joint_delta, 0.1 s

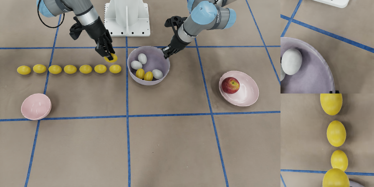R joints 18 -70 113 -65 89 177, 344 -76 126, 28 38 -88, -96 17 -23, 42. L joints -28 -105 -108 -113 -119 81, 313 193 69, -11 -26 -96, -40 89 -19, 6. Camera 851 -3 802, -42 6 -91, 5 100 5

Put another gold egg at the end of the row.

R547335543637561478460 L500500500500500500494
